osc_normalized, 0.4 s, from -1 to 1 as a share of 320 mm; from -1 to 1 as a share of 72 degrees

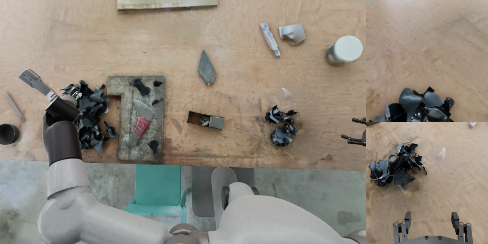R 299 -402 134, 39 58 -71, 82 -57 -3, 69. L 464 757 113, 40 49 -77, 73 -68 -5, 50. Camera 301 192 855, 4 8 -100, -1 -100 -8

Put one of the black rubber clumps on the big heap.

[0.000, 0.000, 0.000, 0.000, 0.000, 0.000, -1.00, -0.001, 0.001, -0.038, 0.000, 0.000, 0.006, -0.24]
